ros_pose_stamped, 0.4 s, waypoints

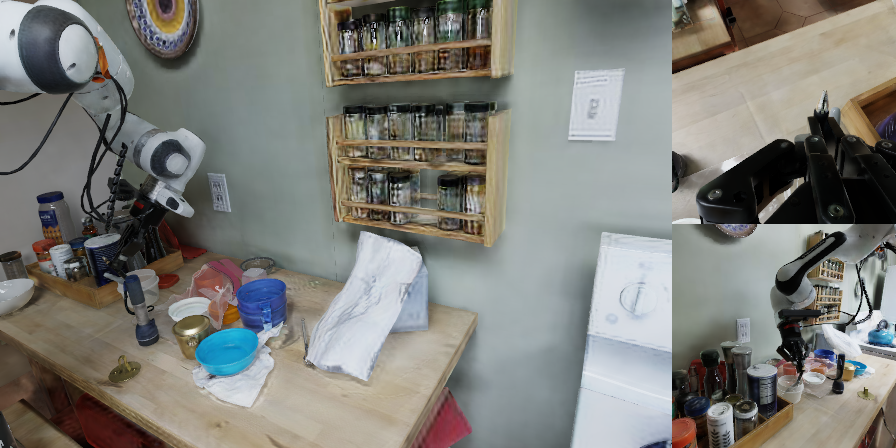R 413 327 126, -60 28 -75, 42 91 0, 10. Camera -57 -631 517, 77 54 -34, 55 -83 -8
pose: {position: {x: 0.4126, y: 0.3271, z: 0.1256}, orientation: {x: -0.199, y: -0.913, z: -0.076, w: 0.348}}
gripper: {position: 0.0099}

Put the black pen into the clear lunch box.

pose: {position: {x: 0.4146, y: 0.3257, z: 0.1200}, orientation: {x: -0.199, y: -0.917, z: -0.071, w: 0.338}}
gripper: {position: 0.0000}
